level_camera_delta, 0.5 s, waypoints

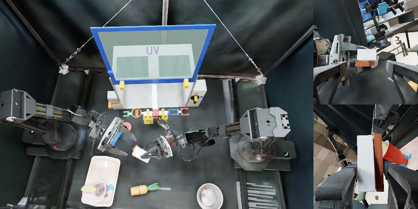R -53 796 114, -95 -6 -31, -21 85 48, 31. L -105 781 146, 83 -5 -56, -51 33 -79, 61. Camera 1000, 1 92 39, 100 -1 0

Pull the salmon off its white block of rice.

R499501500501500500469 L529496476501500498501
